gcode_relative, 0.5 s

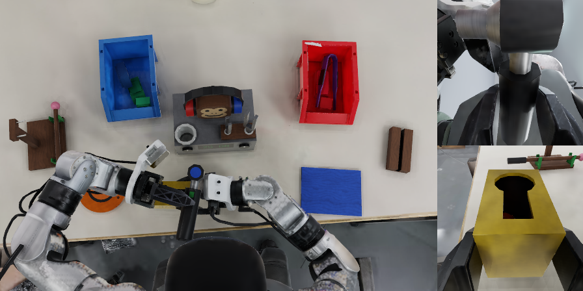R 215 70 65, 3 96 -28, 100 -3 0, 48. L 189 47 172, -31 -95 1, -10 4 99, 28. Camera 89 -1 922, 26 0 -97, -2 -100 0

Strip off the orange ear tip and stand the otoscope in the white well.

T1 G91 G1 X0.4 Y-0.6 Z-0.9 A0.2 B0.0 C-0.1 S34.9
T2 G91 G1 X1.4 Y0.5 Z2.1 A-0.4 B-0.1 C0.4 S14.1
